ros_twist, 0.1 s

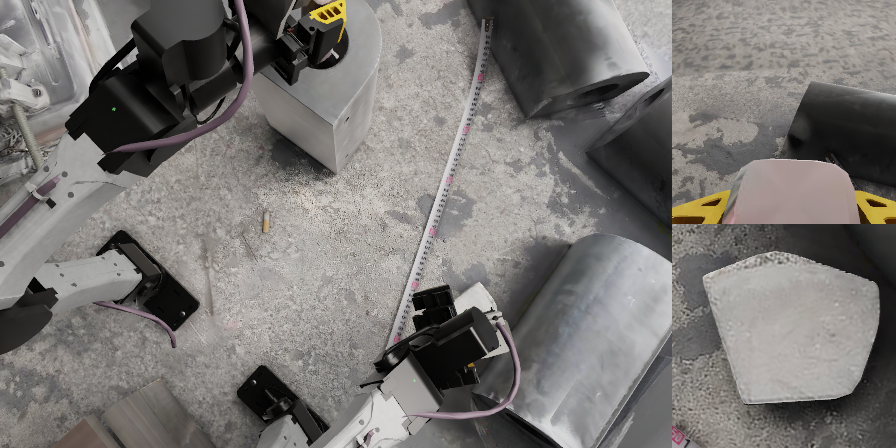R 297 -263 102, 43 -23 -87, -51 -86 -2, 94. L 443 148 405, 97 -8 -24, -8 -100 -1, 39. Camera 230 -69 915, 8 7 -99, 68 -74 0

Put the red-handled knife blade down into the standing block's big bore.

right_twist: {linear: {x: 0.000, y: 0.000, z: 0.000}, angular: {x: 0.00, y: 0.00, z: 0.00}}
right_gripper: {position: 0.094}
left_twist: {linear: {x: 0.000, y: 0.000, z: -0.137}, angular: {x: 0.01, y: 0.39, z: 0.00}}
left_gripper: {position: 0.000}
